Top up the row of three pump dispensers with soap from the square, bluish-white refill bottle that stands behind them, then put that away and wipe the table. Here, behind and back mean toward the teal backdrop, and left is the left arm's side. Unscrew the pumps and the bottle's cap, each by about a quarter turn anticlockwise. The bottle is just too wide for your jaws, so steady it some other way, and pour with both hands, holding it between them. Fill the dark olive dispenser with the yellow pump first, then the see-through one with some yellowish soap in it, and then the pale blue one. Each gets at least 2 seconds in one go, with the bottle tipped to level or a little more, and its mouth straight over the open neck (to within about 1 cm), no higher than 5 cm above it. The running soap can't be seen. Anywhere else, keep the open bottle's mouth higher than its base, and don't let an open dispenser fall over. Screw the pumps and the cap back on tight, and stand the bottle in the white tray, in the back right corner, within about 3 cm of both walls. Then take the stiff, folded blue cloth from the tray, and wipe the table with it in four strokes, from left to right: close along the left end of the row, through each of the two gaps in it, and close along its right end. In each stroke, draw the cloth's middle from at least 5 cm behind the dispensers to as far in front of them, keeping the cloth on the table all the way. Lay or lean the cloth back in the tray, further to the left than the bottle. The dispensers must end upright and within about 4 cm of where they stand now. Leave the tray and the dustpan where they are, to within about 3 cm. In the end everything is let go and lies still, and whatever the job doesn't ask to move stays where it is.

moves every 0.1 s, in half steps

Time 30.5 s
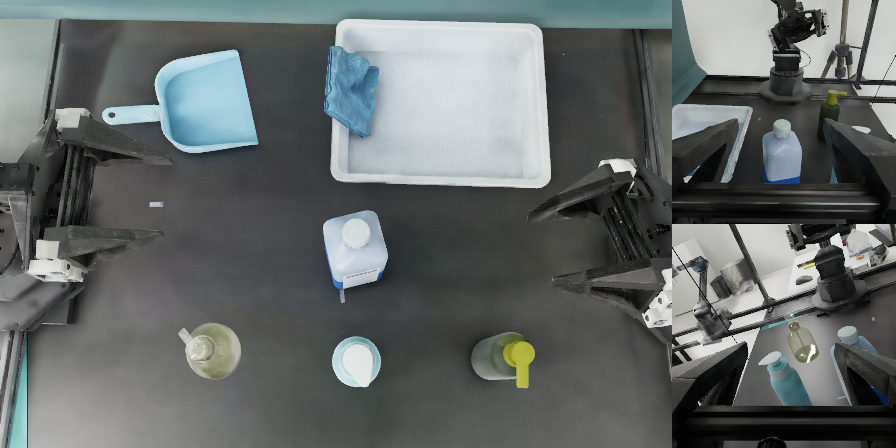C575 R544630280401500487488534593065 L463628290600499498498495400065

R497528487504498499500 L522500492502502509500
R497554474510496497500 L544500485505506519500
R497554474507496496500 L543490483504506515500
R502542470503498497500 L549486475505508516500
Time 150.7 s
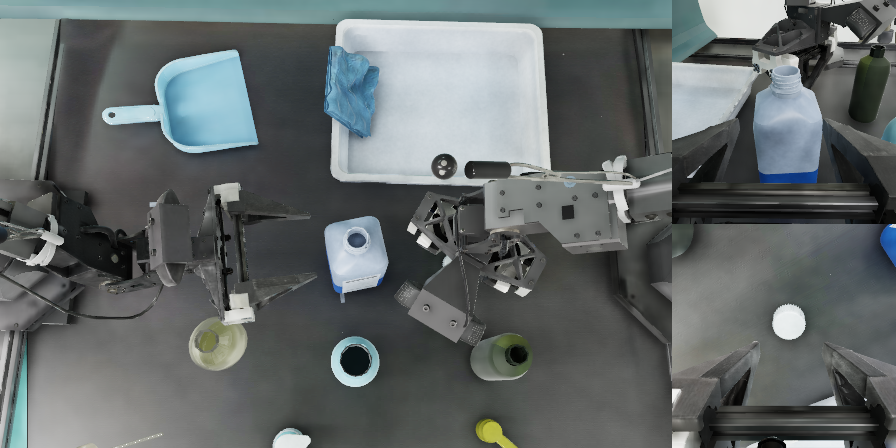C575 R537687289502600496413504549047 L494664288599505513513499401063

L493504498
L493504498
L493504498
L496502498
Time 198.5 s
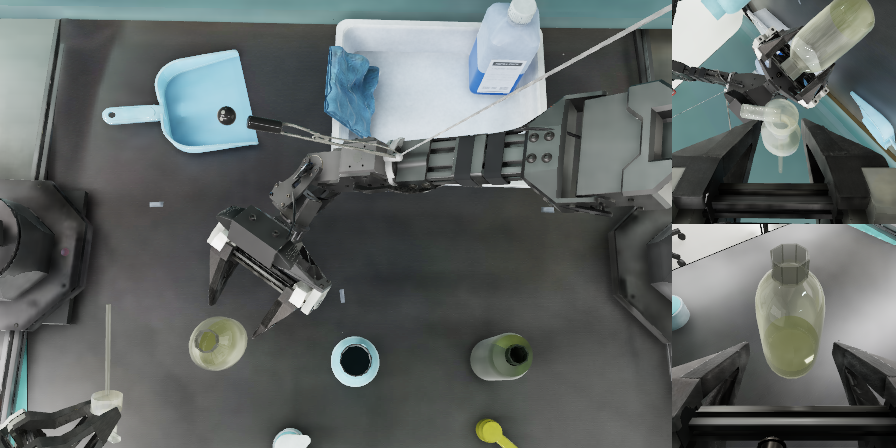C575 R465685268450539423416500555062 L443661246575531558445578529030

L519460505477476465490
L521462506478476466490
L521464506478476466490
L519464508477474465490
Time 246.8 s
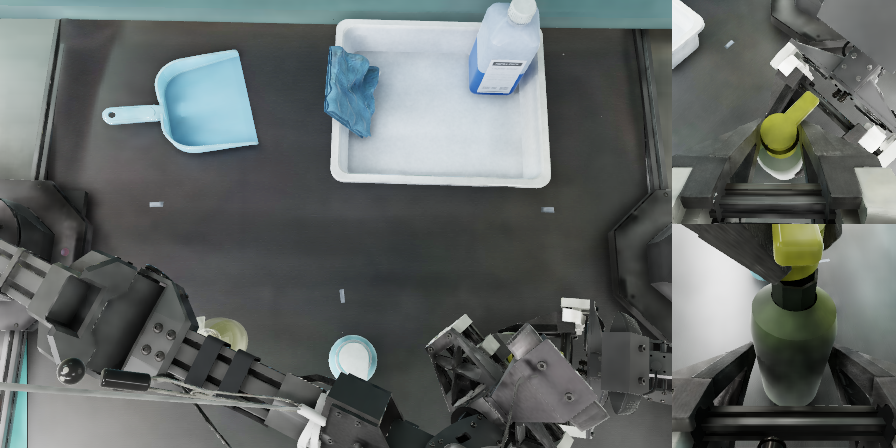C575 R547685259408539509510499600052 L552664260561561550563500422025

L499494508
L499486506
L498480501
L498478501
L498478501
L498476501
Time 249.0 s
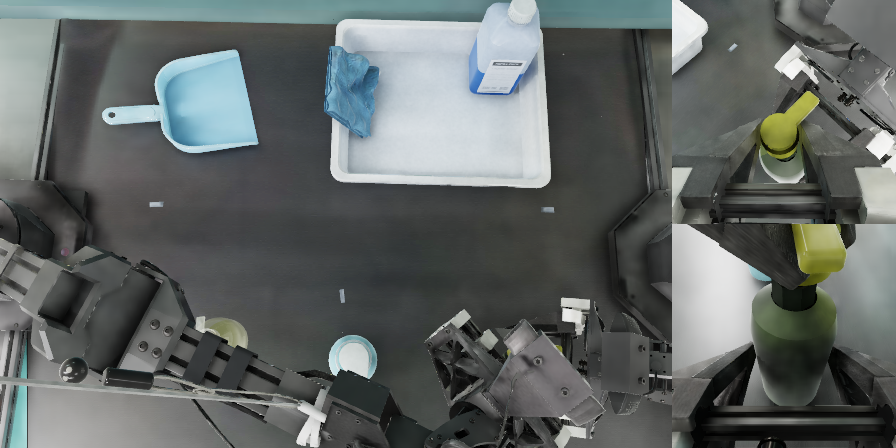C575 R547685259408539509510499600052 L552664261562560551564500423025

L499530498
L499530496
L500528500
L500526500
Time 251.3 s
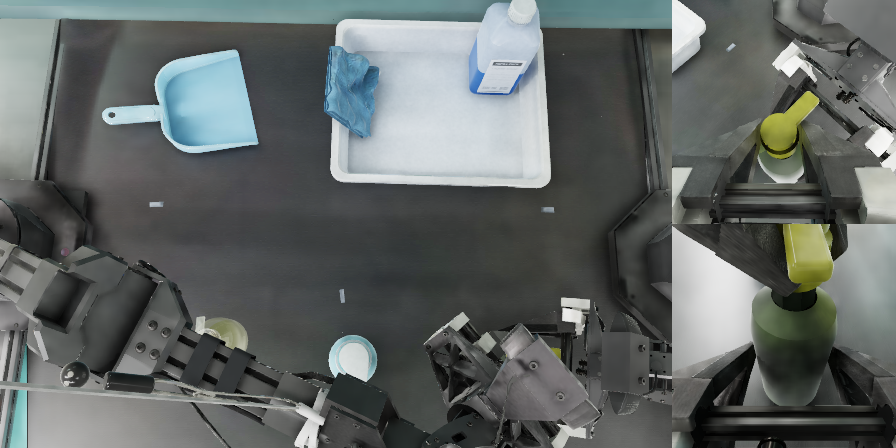C575 R547685259408539509510499600052 L552665261563559551563500423025

L497492503
L498498501
hold
hold
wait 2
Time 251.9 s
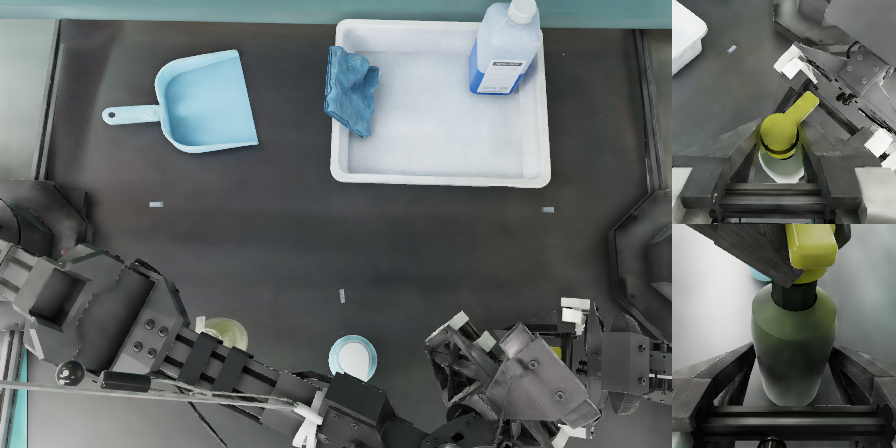C575 R547685259408539509510499600052 L551664261563559551563500422025

hold
hold
L500506500
L501512502501500502490
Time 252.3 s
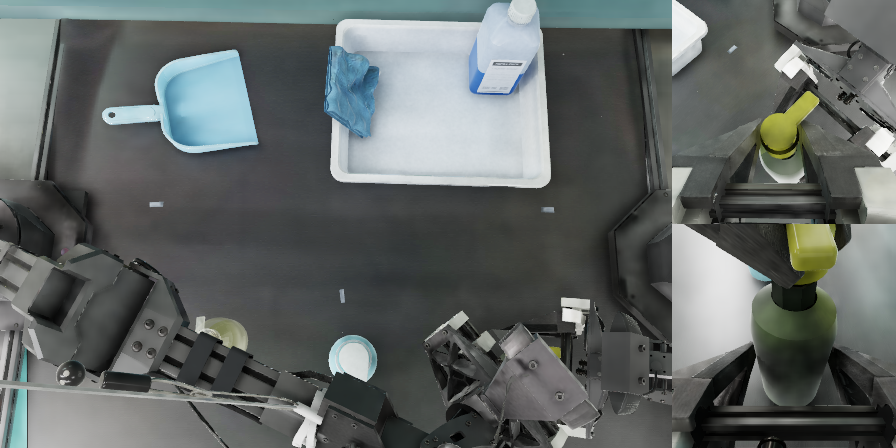C575 R547685259408539509510499600052 L551664261563559551563500422025

L503510500
L502516499
L502522499
L501524502
L500526500
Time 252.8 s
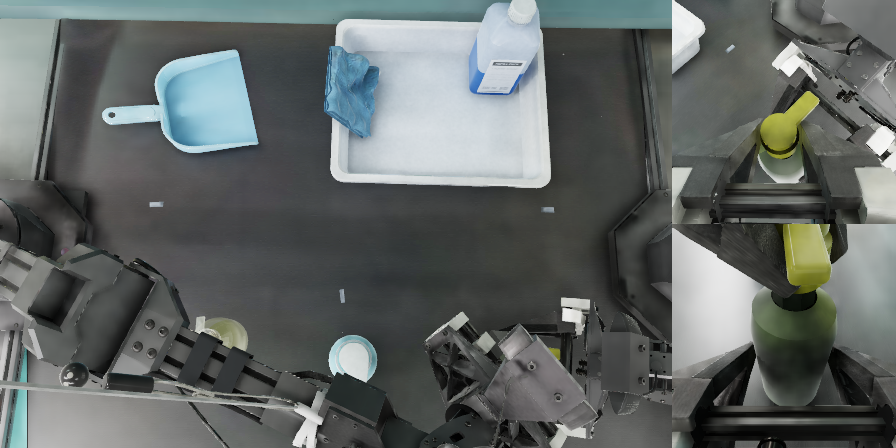C575 R547685259408539509510499600052 L552666261563558551562500422025

L500528503
L500522503
L500522503
L500522503
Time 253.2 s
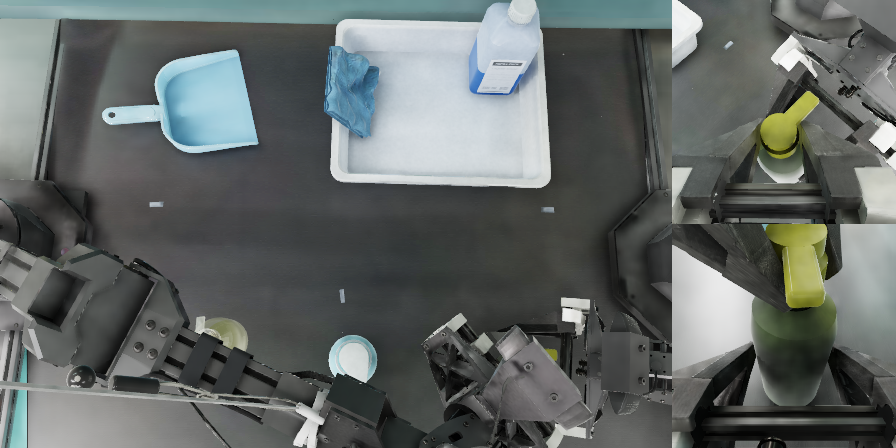C575 R547685259408539509510499600052 L552668261563558551562500422025

L500524503
L500524503
L498526501
L500500500500500500490
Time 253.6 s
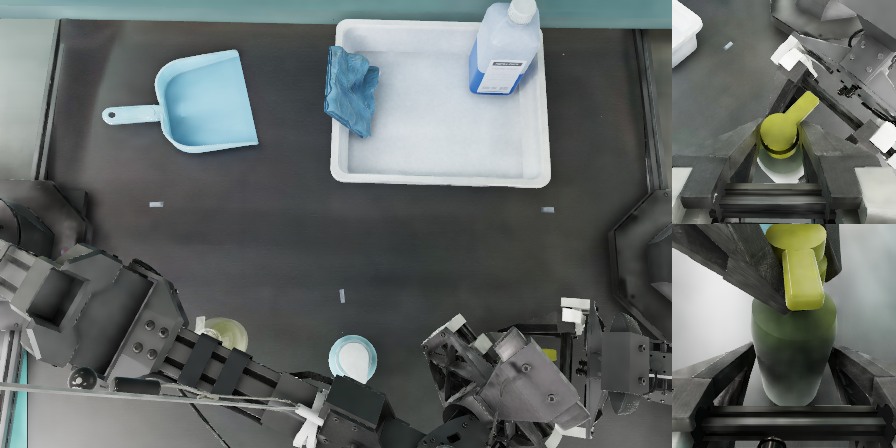C575 R547685259408539509510499600052 L552668261564558551562500422025

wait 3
L500510500
L500518500
L500524500
L500522500
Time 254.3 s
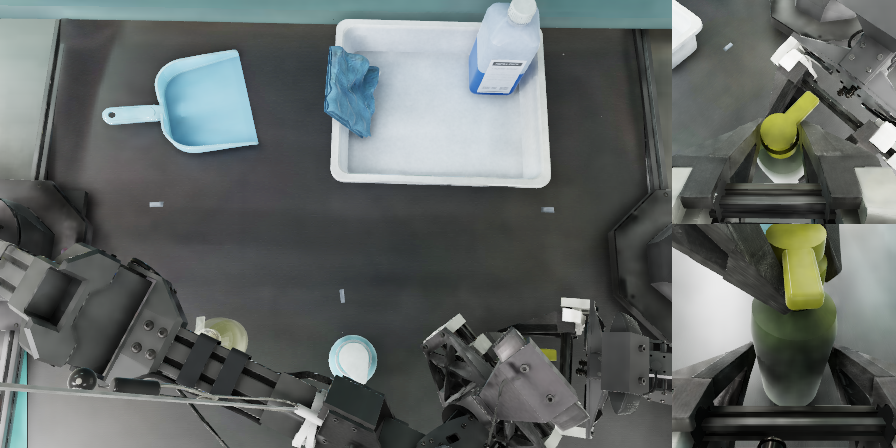C575 R547685259408539509510499600052 L552668261564557551562500422025

L500524497500516503490
L502526499500530503490
L503526497500540503490
L502526499500544503490
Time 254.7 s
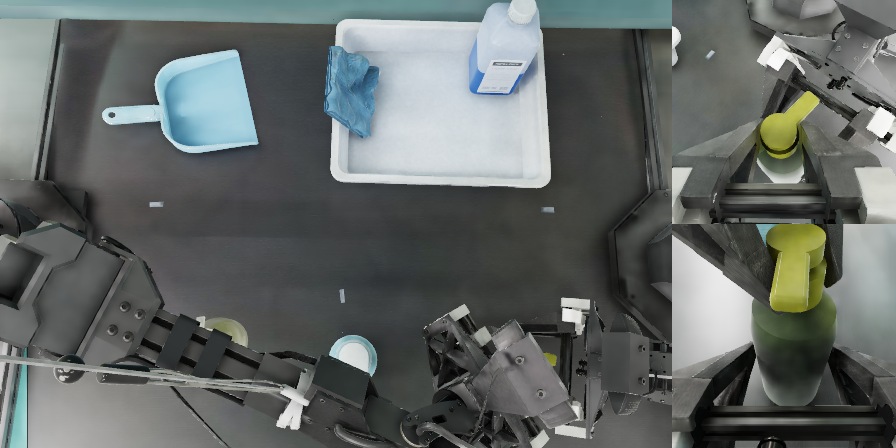C575 R547685259408539509510499600052 L552668260573557539547500412025

L502526499500544503490
L502526499498544501490
L502524496498544501490
L500526497497544503490
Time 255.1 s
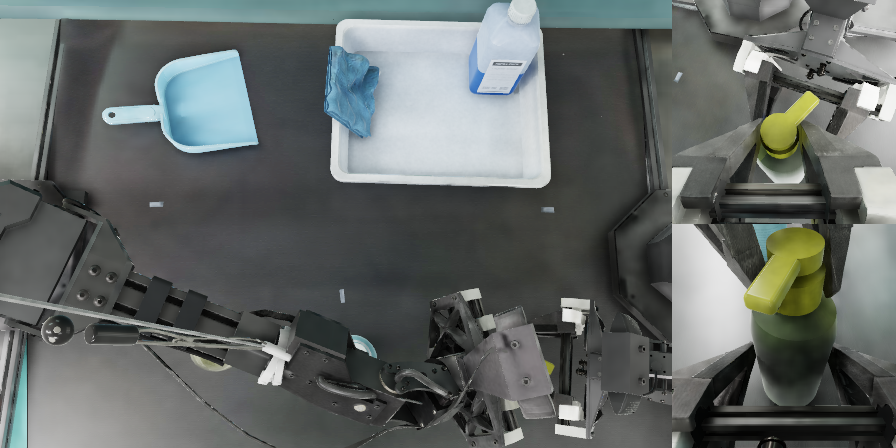C575 R547685259408539509510499600052 L553669259581557517520501402025

L502526499498544504490
L500524497497542503490
L500526500495536504490
L502524499493532504490
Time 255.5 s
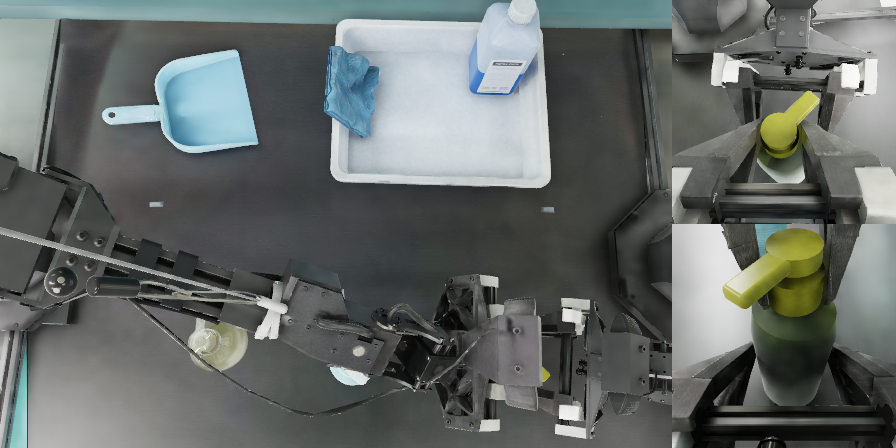C575 R547685259408539509509499600052 L553669258582557495492503400025

L500526500493528504490
L500524497491524505490
L499526498491522505490
L500526500491522505490
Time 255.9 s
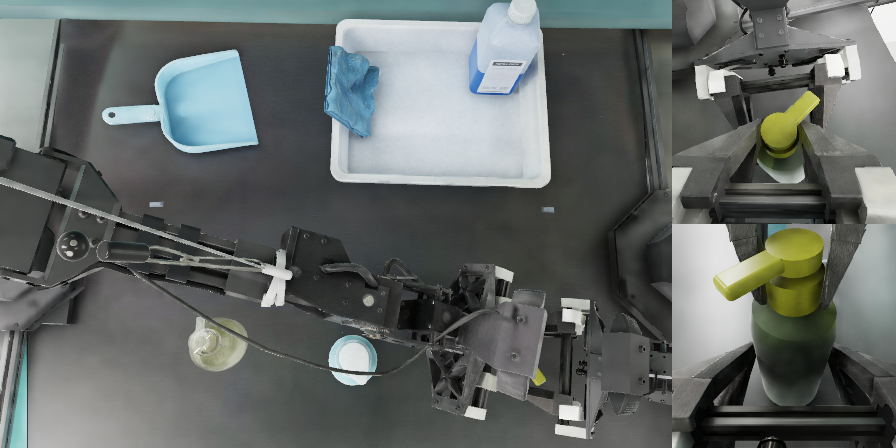C575 R547685259408539509509499600052 L552669257579557479473503404025

L500524497491524505490
L500524497492528506490
L502524496492534506490
L502524493491538505490
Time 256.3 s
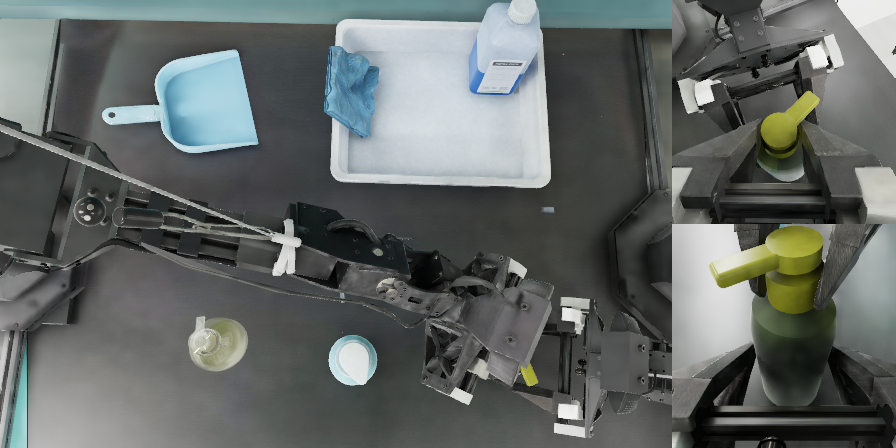C575 R546685259408539510510499599052 L552669257573558463453502412025

L502526490491540505490
L502526490492540506490
L502526490495542507490
L504524492494542505490
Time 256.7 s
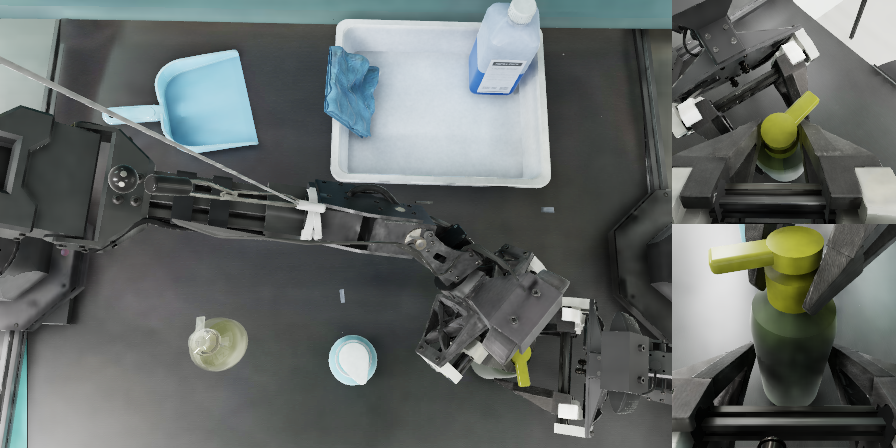C575 R546685259408539510510499599052 L551669256560558444431501427025

L502524493494542505490
L501524494495544504490
L501524492495544504490
L499524493495544504490
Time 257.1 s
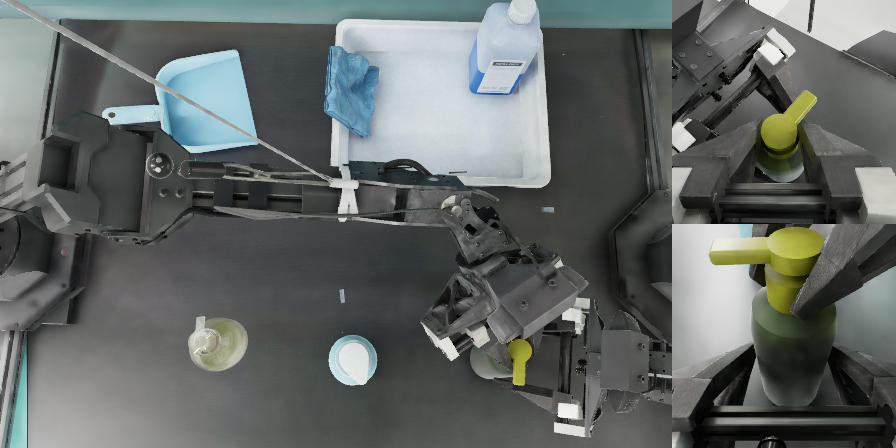C575 R546685260408539510511500599052 L551669255542558430415500448025

L501524494497528503490
L500524497497512503490
L500524497497504503490
L502524499
